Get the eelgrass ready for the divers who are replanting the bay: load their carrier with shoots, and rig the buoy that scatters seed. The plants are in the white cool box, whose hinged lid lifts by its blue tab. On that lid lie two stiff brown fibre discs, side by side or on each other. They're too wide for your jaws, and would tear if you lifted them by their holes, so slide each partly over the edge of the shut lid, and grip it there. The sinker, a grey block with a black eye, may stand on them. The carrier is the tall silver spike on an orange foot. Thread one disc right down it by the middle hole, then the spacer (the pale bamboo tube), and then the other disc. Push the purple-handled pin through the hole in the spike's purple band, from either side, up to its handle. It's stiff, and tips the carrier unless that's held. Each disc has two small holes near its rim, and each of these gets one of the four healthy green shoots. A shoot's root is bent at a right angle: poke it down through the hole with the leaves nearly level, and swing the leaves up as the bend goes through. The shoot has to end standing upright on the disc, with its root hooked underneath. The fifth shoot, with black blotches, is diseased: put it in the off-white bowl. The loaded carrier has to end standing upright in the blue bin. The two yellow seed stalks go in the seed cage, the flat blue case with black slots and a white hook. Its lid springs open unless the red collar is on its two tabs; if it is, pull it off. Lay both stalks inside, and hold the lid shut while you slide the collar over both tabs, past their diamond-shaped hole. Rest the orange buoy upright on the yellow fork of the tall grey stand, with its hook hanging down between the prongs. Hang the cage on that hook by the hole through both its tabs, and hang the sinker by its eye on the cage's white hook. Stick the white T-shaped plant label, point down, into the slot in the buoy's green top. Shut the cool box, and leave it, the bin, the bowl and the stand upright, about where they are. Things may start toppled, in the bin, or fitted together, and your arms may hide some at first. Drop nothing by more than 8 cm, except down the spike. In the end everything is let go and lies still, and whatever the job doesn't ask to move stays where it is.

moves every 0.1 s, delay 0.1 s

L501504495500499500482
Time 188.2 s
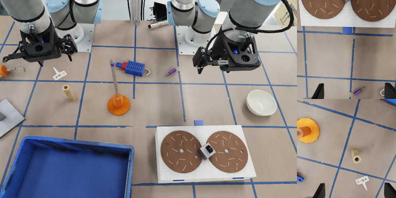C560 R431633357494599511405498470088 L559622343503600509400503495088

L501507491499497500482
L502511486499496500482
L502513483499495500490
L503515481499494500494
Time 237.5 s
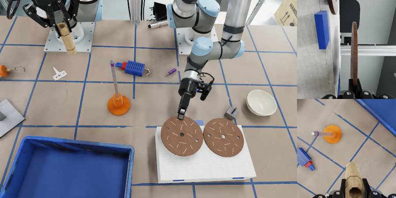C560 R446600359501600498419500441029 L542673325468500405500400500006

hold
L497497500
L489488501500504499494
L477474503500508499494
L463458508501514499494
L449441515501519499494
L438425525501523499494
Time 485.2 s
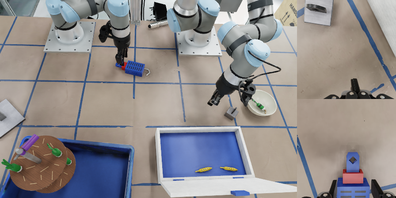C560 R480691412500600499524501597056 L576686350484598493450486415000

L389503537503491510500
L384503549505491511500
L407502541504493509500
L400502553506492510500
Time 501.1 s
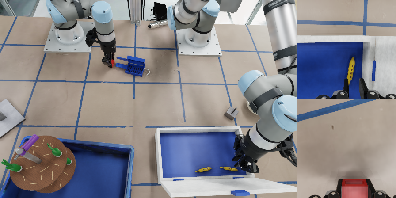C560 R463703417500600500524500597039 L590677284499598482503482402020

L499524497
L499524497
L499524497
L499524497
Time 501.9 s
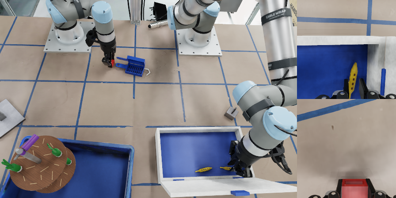C560 R463703417500600500524500597039 L590688282500598482503482402020

L499511498
L499507499
L499504499
L499502500
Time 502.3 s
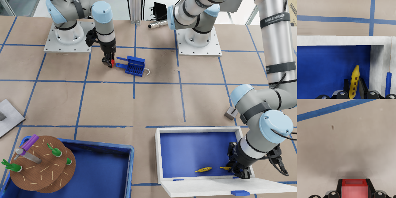C560 R463703417500600500524500597039 L590691282500599483503483402020

L499501500500500500480
L499501500500500500480
L499500500500500501480
hold
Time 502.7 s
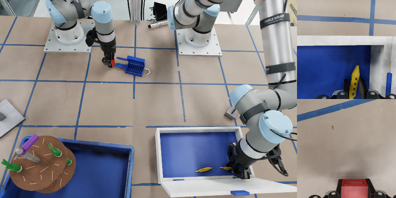C560 R463703417500600500524500597039 L590691281501599483503483402014

L499500500500500501492
L499501501500500500490
L500501501500500500490
L500501501500500500490
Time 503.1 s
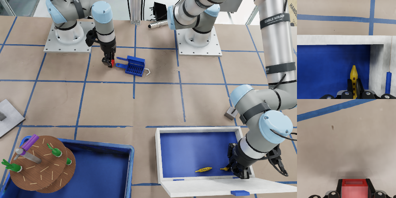C560 R463703417500600500524500597039 L590691281500598483504483402010

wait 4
L500495502
L500490503
L500484504
L500479504
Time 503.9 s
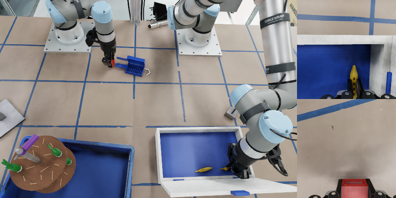C560 R463703417500600500524500597039 L590691282500598483504483402010

L500476504
L500475504
L500475504
L501475504
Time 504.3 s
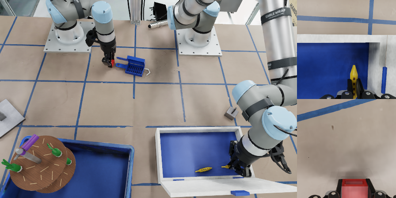C560 R463703417500600500524500597039 L590686283500599483504483402010

L501475504
L501474503
L501474503
L500474503
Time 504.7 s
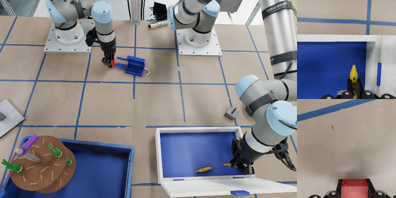C560 R463703417500600500524500597039 L590681284500599483504483402010

L500474504
L500475504
L500475504
L501475504
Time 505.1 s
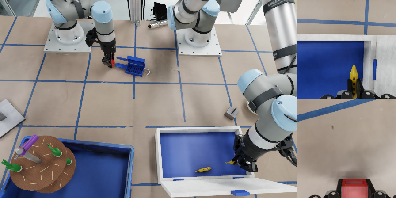C560 R463703417500600500524500597039 L590676285500599483504483402010

L501474504
L501474504
L500474504
L500474504
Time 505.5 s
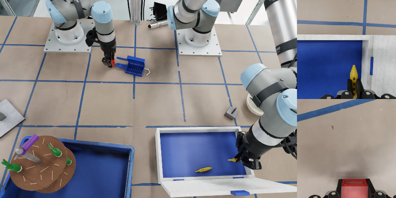C560 R463703417500600500524500597039 L590670285500599483504483402010

L500480503
L500485502
L501491501
L501494501
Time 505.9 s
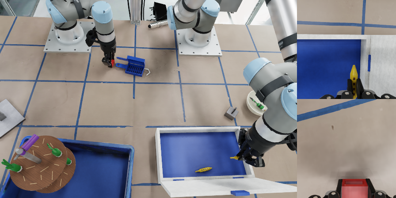C560 R463703417500600500524500597039 L590666286500599483504483402010

L501496500
L501498500
hold
hold
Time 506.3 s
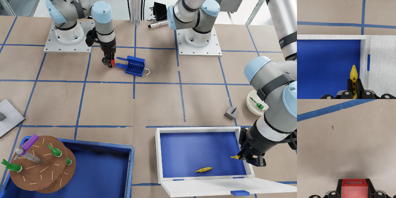C560 R463703417500600500524500597039 L590665286500599483504483402010

hold
L488503504502501501490
L454514518507504503490
L406529542515507506490
L411528540514506506490
L371539569522509507490
L399530558518507505490
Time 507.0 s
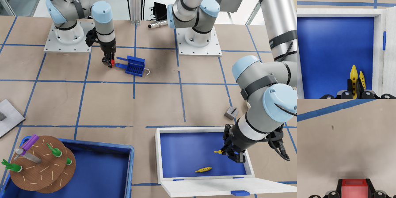C560 R463703417500600500524500597039 L574669293496600491500491400010

L366538592526510505490
L396529576521508503490
L368534615529511502490
L399525594523508501490
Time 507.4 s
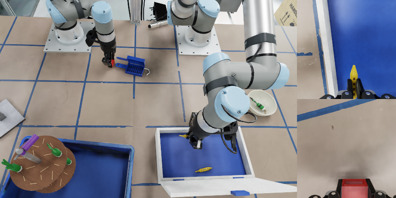C560 R463703417500600500524500597039 L546677311492599510493509401010

L426519573518506500490
L411520607524508498490
L432515585519507498490
L412517630527510494490
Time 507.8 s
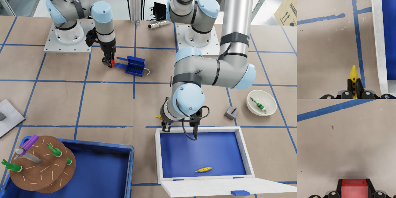C560 R463703417500600500524500597039 L524683333493596528486527405010

L433513605522508495490
L427511635527510491490
L448507605520507492490
L449505622523509489490
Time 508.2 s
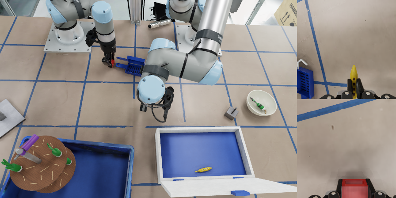C560 R463703417500600500524500597039 L506686360500588547481546413010

L457502620522509488490
L466500606519508489490
L478500578514506491490
L488500549509504494490
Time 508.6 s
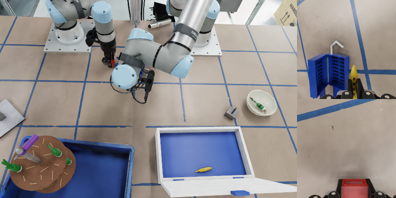C560 R463703417500600500524500597039 L495686387511579561480562424010

L494501527505502497490
L497502514502501498490
L499502507
L499502504
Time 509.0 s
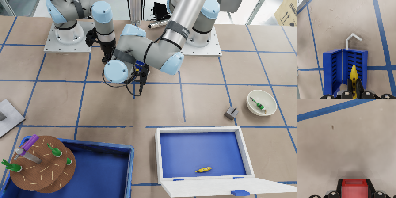C560 R463703417500600500524500597039 L493686396515575565481566428010

L500502503
L500501502
L500501502
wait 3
L501505505
L502510508
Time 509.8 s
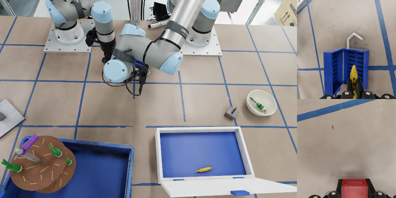C560 R463703417500600500524500597039 L493686397516575565481566428010

L502510508
L503512510
L503513512
L502511510
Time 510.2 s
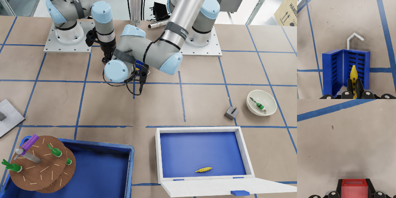C560 R463703417500600500524500597039 L494688399516575565481567428010

L502512511
L502513512
L502511510
L502512511
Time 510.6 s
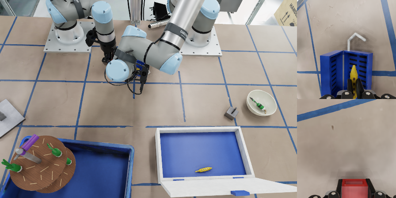C560 R463703417500600500524500597039 L494691402516575565481567428010

L503514512
L502511510
L502512510
L502512510
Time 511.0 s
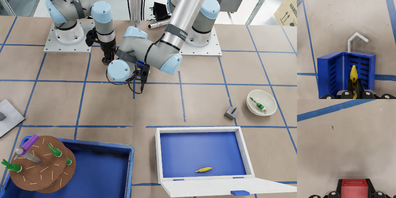C560 R463703417500600500524500597039 L495694404516575565481567428010

L502512510
L502512510
L501509508
L501506506
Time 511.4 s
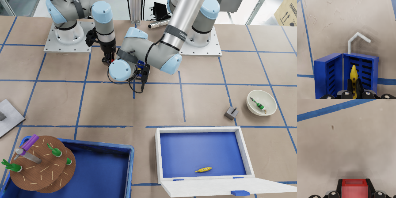C560 R463703417500600500524500597039 L496697407516575565481567428010

L500504503501499500514
L500502502501499500509
L500501501501499500509
L500501500501500500509
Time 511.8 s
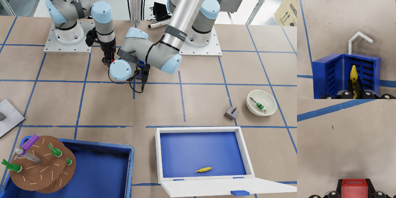C560 R463703417500600500524500597039 L496698408516575565481567428012

hold
hold
hold
hold
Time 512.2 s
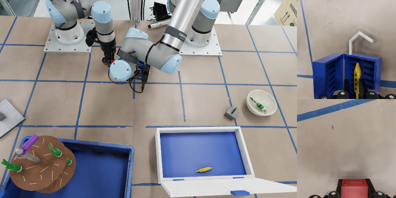C560 R463703417500600500524500597039 L496698408516574565481567428019

hold
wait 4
L499496497
L499492493
L498488490
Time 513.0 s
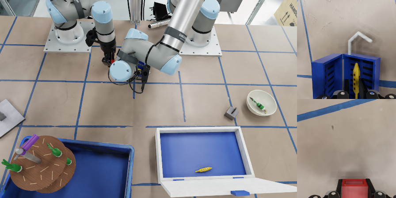C560 R463703417500600500524500597039 L496698408516574565481567428019

L497485488
L497484486
L497483486
L497482487
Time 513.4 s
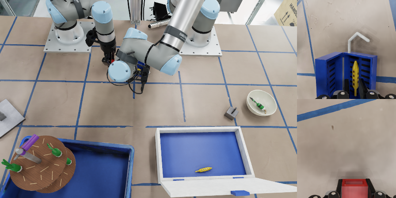C560 R463703417500600500524500597039 L495695405516574565481567428019

L497481488
L498479490
L498478492
L498477494
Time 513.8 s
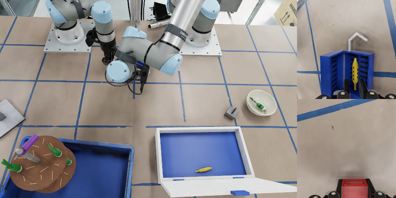C560 R463703417500600500524500597039 L494691402516574566482567429019

L499476495
L499476496
L499476496
L499476496
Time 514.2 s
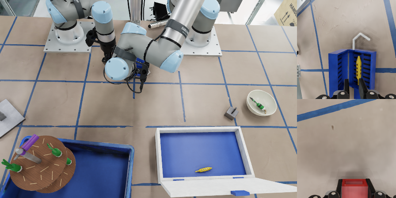C560 R463703417500600500524500597039 L494686401516574566482567429019

L499476497
L499481497
L500487498
L500492499
